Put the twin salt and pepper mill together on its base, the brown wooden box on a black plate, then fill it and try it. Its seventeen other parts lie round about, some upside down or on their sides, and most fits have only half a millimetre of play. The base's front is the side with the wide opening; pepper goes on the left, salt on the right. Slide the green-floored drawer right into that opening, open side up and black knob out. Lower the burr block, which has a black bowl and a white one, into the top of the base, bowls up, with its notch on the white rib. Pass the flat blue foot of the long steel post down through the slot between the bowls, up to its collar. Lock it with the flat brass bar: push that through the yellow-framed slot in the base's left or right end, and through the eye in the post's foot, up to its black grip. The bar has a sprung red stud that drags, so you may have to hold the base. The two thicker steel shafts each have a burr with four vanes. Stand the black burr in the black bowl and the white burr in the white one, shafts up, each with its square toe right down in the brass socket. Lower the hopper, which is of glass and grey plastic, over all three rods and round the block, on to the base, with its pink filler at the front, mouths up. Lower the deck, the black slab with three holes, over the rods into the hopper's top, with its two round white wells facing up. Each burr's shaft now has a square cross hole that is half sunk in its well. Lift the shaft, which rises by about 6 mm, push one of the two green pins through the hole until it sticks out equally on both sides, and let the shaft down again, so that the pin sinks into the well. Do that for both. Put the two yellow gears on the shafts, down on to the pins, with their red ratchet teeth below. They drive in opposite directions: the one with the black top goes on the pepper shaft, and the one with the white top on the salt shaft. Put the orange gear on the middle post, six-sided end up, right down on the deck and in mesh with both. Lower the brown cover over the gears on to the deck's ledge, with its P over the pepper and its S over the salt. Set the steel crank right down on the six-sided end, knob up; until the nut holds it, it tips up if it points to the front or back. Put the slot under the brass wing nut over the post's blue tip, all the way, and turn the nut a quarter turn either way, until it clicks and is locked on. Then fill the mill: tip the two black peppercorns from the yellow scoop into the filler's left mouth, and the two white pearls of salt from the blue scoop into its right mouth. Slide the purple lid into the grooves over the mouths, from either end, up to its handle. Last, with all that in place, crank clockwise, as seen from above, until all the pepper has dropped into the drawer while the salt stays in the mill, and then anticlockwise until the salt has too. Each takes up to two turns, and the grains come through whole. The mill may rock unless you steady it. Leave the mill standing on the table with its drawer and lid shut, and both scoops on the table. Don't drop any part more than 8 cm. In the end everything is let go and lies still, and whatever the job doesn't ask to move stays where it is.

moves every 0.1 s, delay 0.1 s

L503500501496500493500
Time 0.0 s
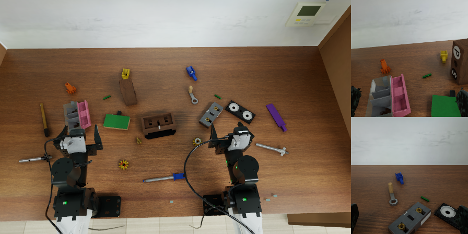C565 R545672326489507599599505511094 L419674323487510599598516511094

L505499501491500487500
L507495502489499482500
L507481503492498479500
L507478505493496478500
L507481506492495478500
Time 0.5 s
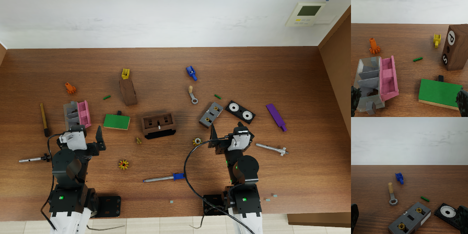C565 R545672326489507599599505511094 L421678324490530595600502509094

L508482508492494478500
L508482509491492478500
L508482510491491479500
L508483511491490480500
L508483512491489480500
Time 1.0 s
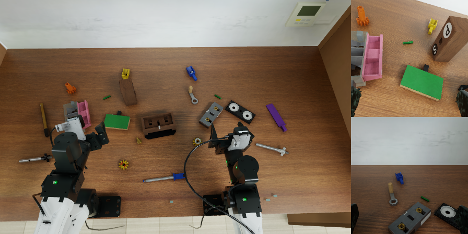C565 R545672326489507599599505511094 L425678326495551586596479518094

L509485513491488481500
L510484515491487482500
L510485516491486483500
L510486517491484483500
L510488517491484484500
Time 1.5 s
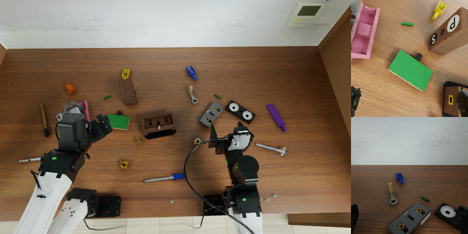C565 R545672326489507599599505511094 L429679329497569572587466536094

L511490517491483485500
L512491518490482486500
L513494519490482488500
L513493521491481489500
L514496520490480490500
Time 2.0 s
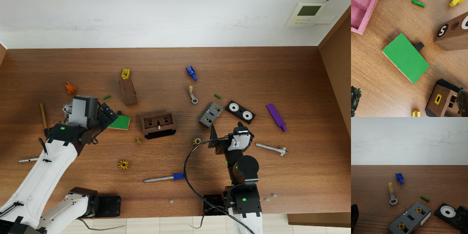C565 R545672326489507599599505511094 L434682333498585553572464560094

L514498520490479491500
L515501520490479493500
L516503520490479494500
L516505520490478496500
L517506520491477497500
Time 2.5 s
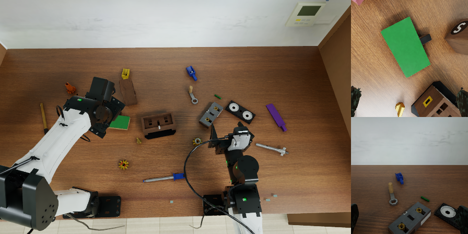C565 R545672326489507599599505511094 L440687338495595531553476581094

L517509519491477499500
L517512518491477501500
L516513516492478503500
L516513515493478504500
L513511514495481504500
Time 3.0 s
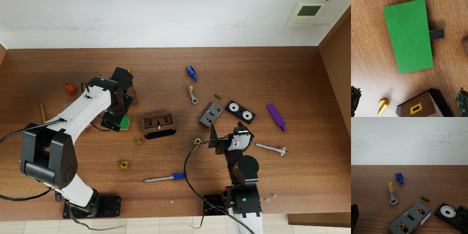C565 R545672326489507599599505511094 L446695342489599510530494595094

L511510513498484504500
L507505511500489503500
L504504510502493502500
L502504510503496502500
L501505509503497501500
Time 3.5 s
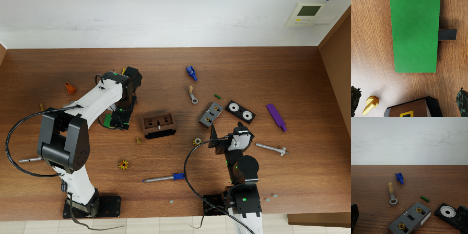C565 R545672326489507599599505511094 L449700343485599500516502599094

L500507508503498502500
L500509507503498502500
L498511505
L497513503
L497510502
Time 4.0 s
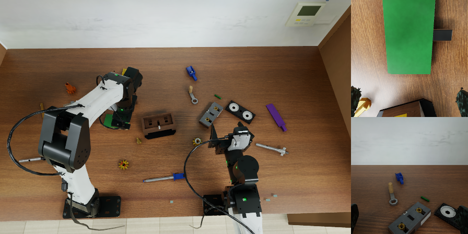C565 R545672326489507599599505511094 L449702345485599503514499599094

L498507502
L498504502
L498504502
L498504502
L498504502
L498504502
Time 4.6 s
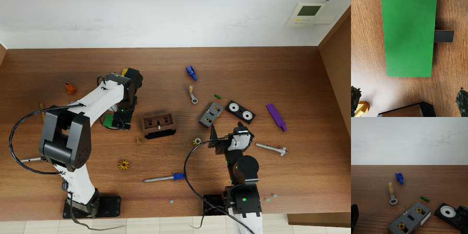C565 R545672326489507599599505511094 L449704345485599503514499599094

L499502501
hold
hold
hold
hold
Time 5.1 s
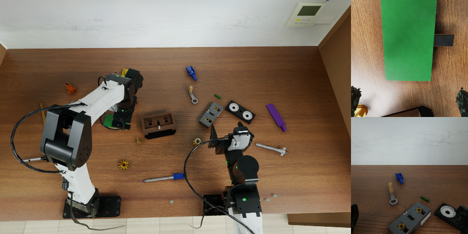C565 R545672326489507599599505511094 L448704345483598503513500599094

L501508500
L500516499499499499500
L499521497
L498521497
L498517498
L498511499
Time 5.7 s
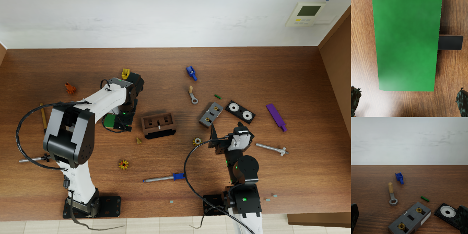C565 R545672326489507599599505511094 L449711345483598503513499599094

L498509499
L498508499
L498509499
L498509499
L497510499
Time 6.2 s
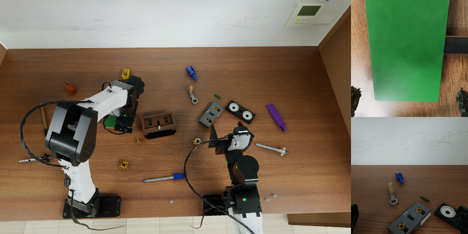C565 R545672326489507599599505511094 L448715345483598503513499599094

L497508498
L498505498
L499502499
hold
L498501500
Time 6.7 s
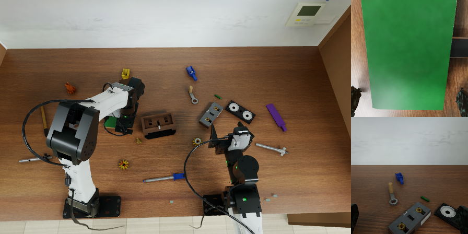C565 R545672326489508599599505511094 L448717345483598502513500599094

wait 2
L499501500500500499460
L499501500500500499460
L500500499499500500460
L500500499499501500460
L500500500500501500460
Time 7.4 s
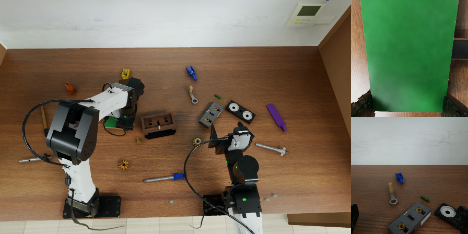C565 R545672326489508599599505511094 L448717345483599503512500599059

L500500500500501500460
hold
hold
hold
hold
R494495502495499504490 L499485498500500499490
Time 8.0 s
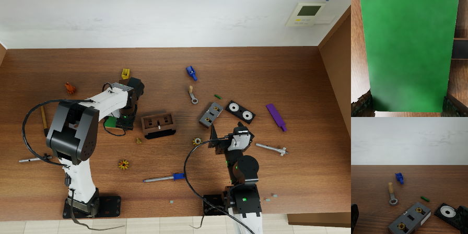C565 R545672326489508599599505511094 L448717345483599503513500599059

R487490504489497507490 L499470497
R488485505489498508495 L500465499501500498490
R488474506490499511490 L502455509511504493490
R485472507487500513490 L502448513519507489490
R481470508485499515485 L500446507521511487490
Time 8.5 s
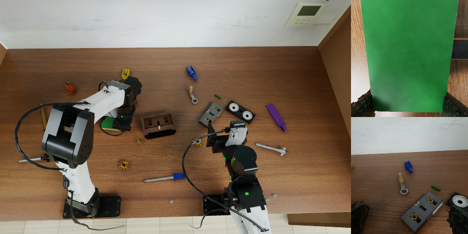C565 R539671327483524596598514514078 L447710342485599501515501599059

R480468509485499517490 L500452501520513488490
R481468509485499517486 L503460498519515489490
R478468509484498518490 L505463497518515489490
R475468509485496518488 L507464497519515490490
R472467508485495519493 L508464499519515490490
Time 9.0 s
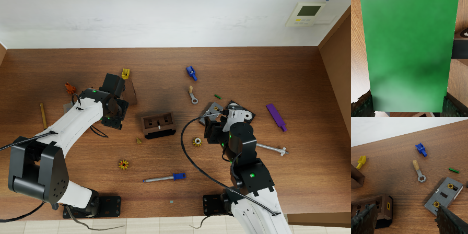C565 R533664330476546586594533509056 L446695342503596527527473592059

R472468508485495519492 L510465498519516491490
R471467508484495519494 L511466498520516492490
R471468507484495519492 L512467498520516493490
R470468507484494519495 L512468498521515493490
R471468507484494519500 L513468498521515494490
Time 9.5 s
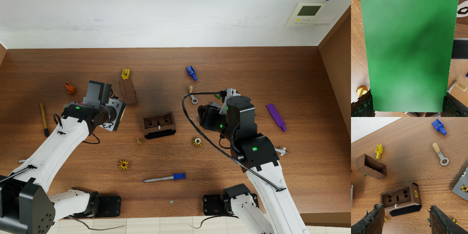C565 R524656332462561570586551502043 L449684342520585549538447576059

R471468507484494519500 L513469497521515494490
R471469507484494518500 L514469497521515494490
R472469507484495518500 L514470497521515495490
R473469507485495518500 L515470496521515496490
R474468507485496518500 L515470496522514496490
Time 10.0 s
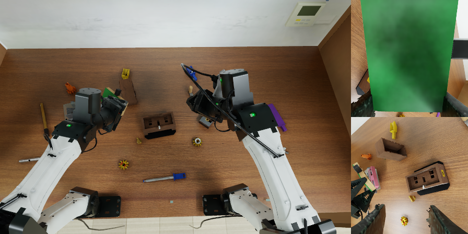C565 R514649335447569548576565490042 L453674342535567565545427551059

R474469507484496518500 L515470496522514496490
R475470507484495517500 L515471495522513497490
R475471507484495517500 L517471494522513497490
R476471507485495517500 L518472494523514498490
R475471506485495517500 L519472494523513498490
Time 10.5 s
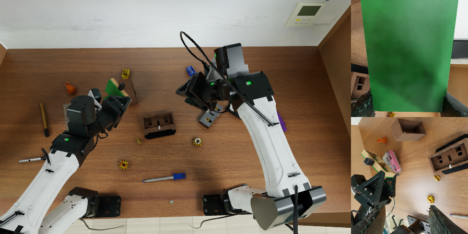C565 R505641337433569528564573476042 L458665342548545575547414521059

R475471505485495517500 L519474493523513499490
R476472505485496517500 L520475492523512499490
R477473504485496516500 L522476492523513500490
R478474504486495515500 L523477492523512500490
R478475504487495515500 L523479492523511500490
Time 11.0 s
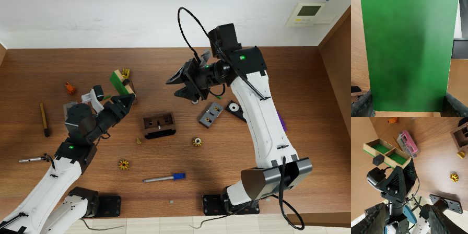C565 R497634339422561510554575461042 L463657342559519579547413486059

R481478504489496513500 L525484493521511501490
R483480502490496512500 L525487494521510501490
R483485501493497510500 L525487495521509501490
R483490500495497508500 L523490494518507502490
R484492500497498506500 L520492495514505502490
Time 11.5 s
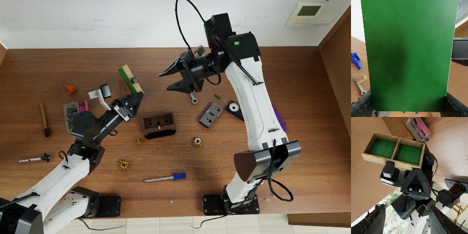C565 R492630340415553500546574452042 L471650343567495574544422455059

R486495501498498505500 L517492495513504501490
R488497501498499504500 L514492496511503501490
R490499501498499503500 L513494496509503501490
R491501500497499502500 L513492496510503500490
R491502499498498502500 L513491496510503500490
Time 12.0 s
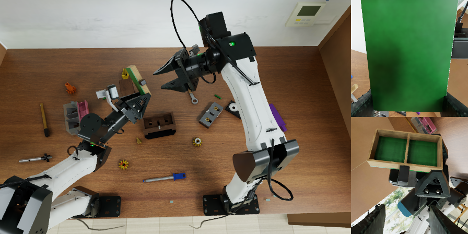C565 R488628341414550500544575451042 L477649342571486569543430442059

R491503500498498502500 L512493497509502500490
R493503500498499502500 L509492496506502500490
R494502500 L506492496504501499490
R496501500 L504491496503501499490
R496499499 L504491496503501499490
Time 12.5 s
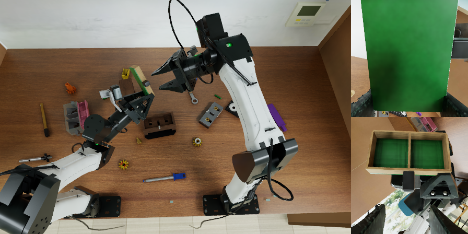C565 R487629341414550499544575450042 L479649343572482567543435437059

R496499499 L504491496503501498490
R496499499 L504491496503501498490
R497500499 L503492497503501498490
R498500499 L501494499
L500496500
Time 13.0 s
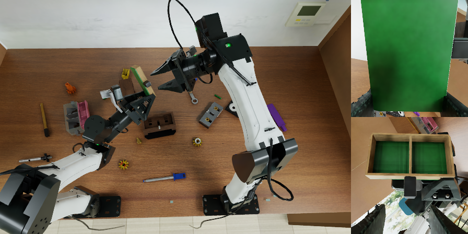C565 R486629340413549498544575450042 L480648342573480566541436435059

L501497500
L500497500
L500498501
L500498501
hold
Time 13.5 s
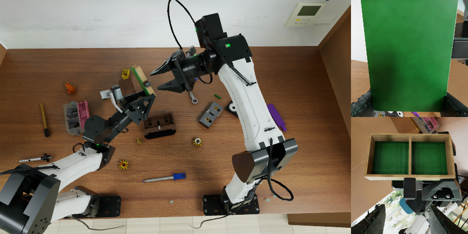C565 R486629340413549498543575450042 L480647342572479566541436435059

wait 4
L500498500
R494504501 L500498500
R490507501 L500498500
R489508499 L500498500
R494505498 L500498500
R496503499499501500500 L500498500
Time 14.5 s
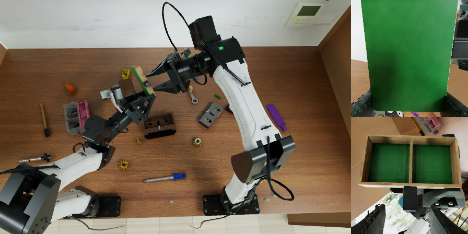C565 R482631341412548496543576451042 L480648342573479566541436435059

R497502500
R496502499 L500498500
R495502498
R495502499
R498500499
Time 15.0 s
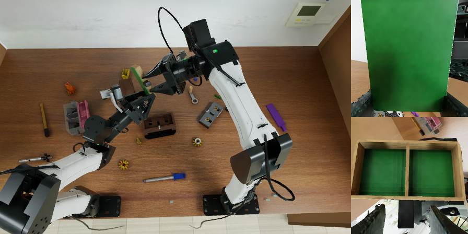C565 R479634341412547495543576451042 L480647342572479566541436435059

R501497499
R503497499501503498500
R503497499502502499500
R503497499502502498500
R503496499502502498500
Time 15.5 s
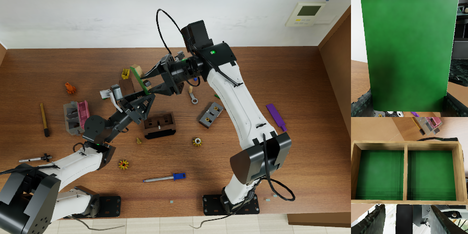C565 R478635341412547495542575450042 L480647342572479566541436435059

R503496499502502498500
R503496499
R503496499
R502496498
R501497499
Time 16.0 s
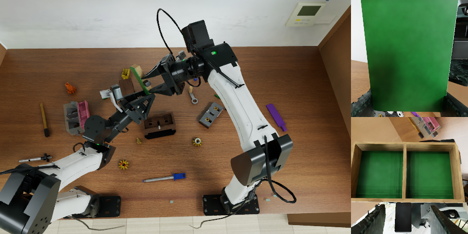C565 R479634341413549497543575450042 L480647342572479566541436435059

R500497499
R500497500
R500497500
R500497500
R500497500
R500497500
R500497500
R500497500
R499497500
R499498500
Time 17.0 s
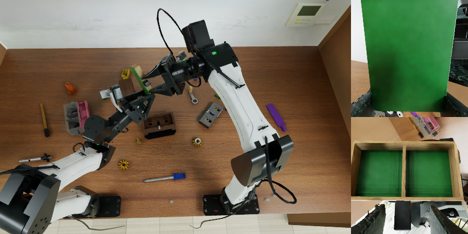C565 R479634341413549497543575450042 L480647342572479566541436435059

hold
hold
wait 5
R500500500500500501460
R500500500500500501460
R500500500500500500483
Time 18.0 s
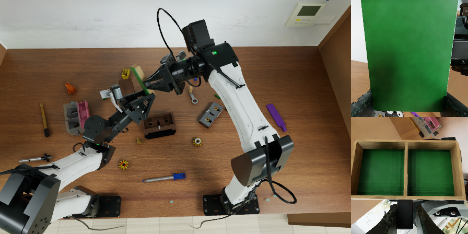C565 R479634341412548498543575450015 L480647342572479566541436435059

R500502499500500500488
R500501499500500500488
R500502499499500500488
hold
hold
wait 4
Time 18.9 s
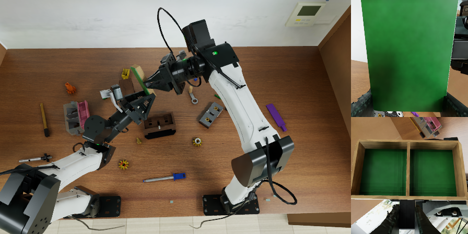C565 R479633341412548498543576450013 L480647342573479566541436435059

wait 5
L500500501499499500528
L500500501499499500528
L499500500500499500523
L500502501
L501503501
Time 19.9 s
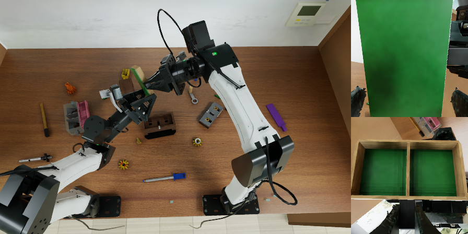C565 R479634340412548497543575449014 L480646342572478566541436435085

L501503501
L500503501
L500503501
L500503501
L500503501
L500503501
L500503501
L500502500
L500502500
R500499502
R500499502
R500499502
hold
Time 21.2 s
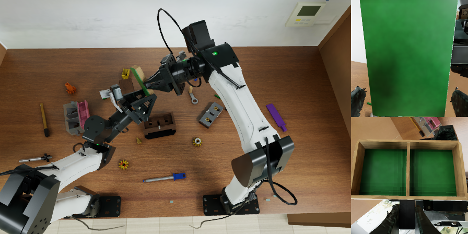C565 R479633340412548497542575450014 L480647342572479566541436435085

hold
R500502501
R500502501
R500502501
R500502501 L494502495
L488504490
L478507480
L470510473
L471510472499502500500
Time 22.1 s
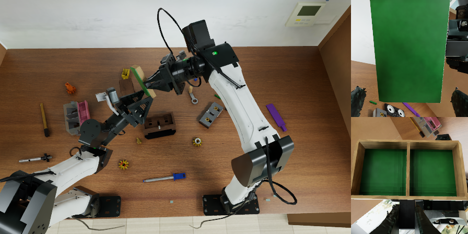C565 R479633341412548497543575450014 L476648339571478567542437435085

R506499500501500499490 L468510479499504500500
R512498500502500498490 L465510485498505501500
R513497500503500498490 L467510487498506501500
R511507497509499494490 L482517486500511507500
R507519491514498490490 L495527489501515513500
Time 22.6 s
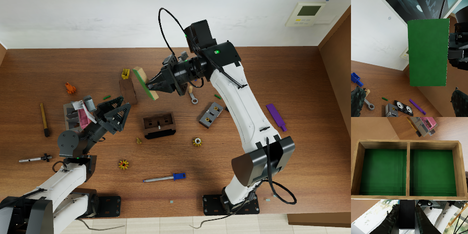C565 R481634340414550497545574451014 L459649335569478569545439435085

R507529485516497485490 L503538492501517518500
R507531481518497483490 L505537492505518521500
R507532481519497483490 L505530492510518522500
R509534482519497482490 L503526495512517523500
R510536483518498481490 L502524496515517523500
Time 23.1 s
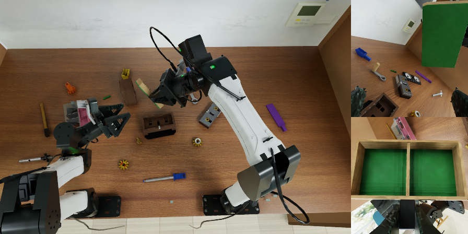C565 R483645335424564504560573467014 L458665335583497556545444431085

R510537485519498481490 L501521496519517523500
R511539485519499481490 L501518498522517523505
R512539485519499480490 L500516500525517523505
R513540486518499480490 L499514503529517522500
R513540487518500480490 L499514505531518522500
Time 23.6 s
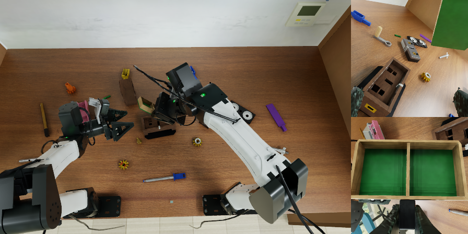C565 R483661327439578515577563487014 L459679334590521537543451424089

R514541488519500481490 L498516507530517521500
R515541488519500481490 L497518509529517521500
R516541488519501480490 L497520509526515520500
R516541489519501480490 L497522509523515519500
R516541490519502481490 L498521507519514518500
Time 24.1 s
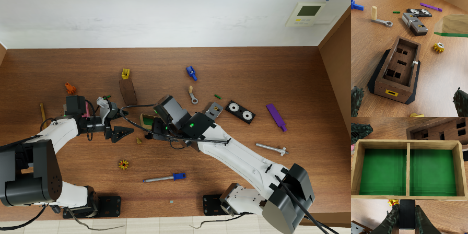C565 R484677320455584530589545505014 L458688335589538524535475410089

R517540491519502481490 L499520507515513516500
R516527496515503486490 L500513505512509512500
R516526496515504486490 L500511504510508510500
R514531495516503486490 L500511503507507509500
R514527495512503488490 L500508503505505506500
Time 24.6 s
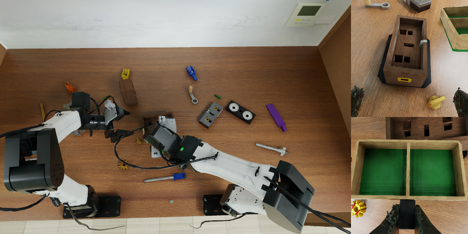C565 R486691315469584545595527516014 L457696336584551519526493404089

R517530496511504487490 L501507503504505506500
R514526498512504489490 L501505502504504505505
R513525496510504490490 L502504502503504504505
R515523497510504491490 L504505502502503502500
R513518499510505493490 L507505503502503501500
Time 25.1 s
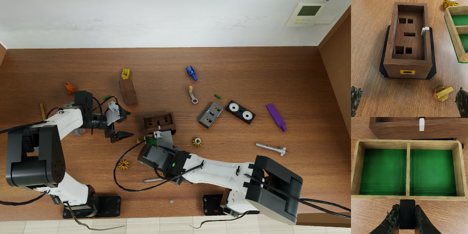C565 R487701311479581554597511521014 L457699337580557517522499402093

R513517498508504493490 L508505503
R513514502507505494490 L507503503501501500500
R511511505506505497490 L506502502
R511510507505505498490 L505502501
R511511506503504498490 L505503500499500499500
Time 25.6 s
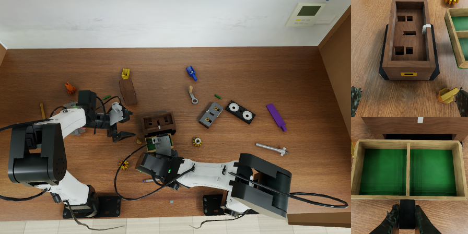C565 R487706311484578560598504522014 L458701338580558516519501402093

R512511506503504497490 L506503499
R512512505503503497490 L506503499
R512509505503503497490 L505503497
R513506504503503497490 L504503497497500499500
R513504504503503497490 L503503496497500499500
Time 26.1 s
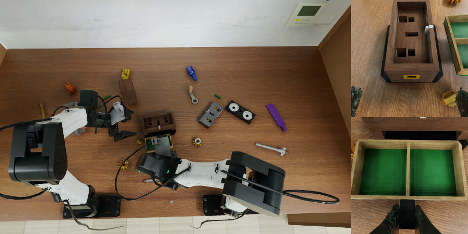C565 R487709311484578561598504522014 L459701339579559517519503402093

R513504504502503498490 L503502496
R513504504502503498490 L503501497
R512504503502503498490 L503501497
R509501503502503498490 L502501497
R505499502502502499490 L501501498
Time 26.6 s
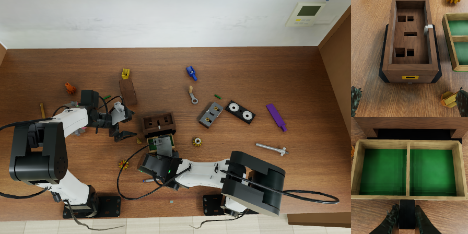C565 R489710312486578562598502521014 L460702338579559516519501402093

R503499502 L501500498
R502500501 L501500498
L501500498
L501500498
hold
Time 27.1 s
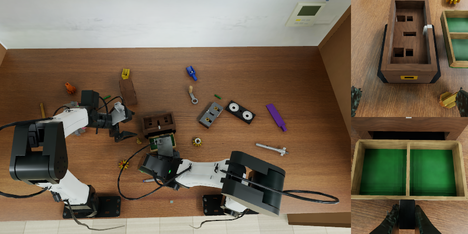C565 R490710313487577563598500520014 L460702338580559515519500402093

hold
hold
R500504503 L507504502
R500507505 L514509504501499500500
R500508504 L512509503
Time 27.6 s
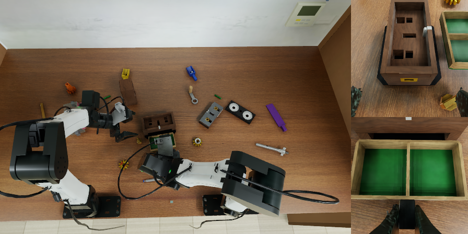C565 R490710313487576564598501519014 L462702339580558516518503402093

R500510503 L511511500496498500500
R499510503498498498490 L509511502497497501500
R499510503498497498490 L509511502498498501500
R498508501498497498490 L505510501497498502500
R497508499498496498490 L503509503497498502500
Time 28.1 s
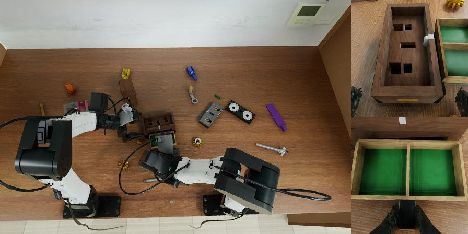C565 R490712316488575565599502517014 L467706339581556516518502402093

R497509499498496498490 L504508504499498502500
R497509500498497499490 L505508504500498502500
R498510500497497498490 L504508503499498503500
R498509500497497498490 L504509502498498503500
R497508499497496499490 L502508503499498503500
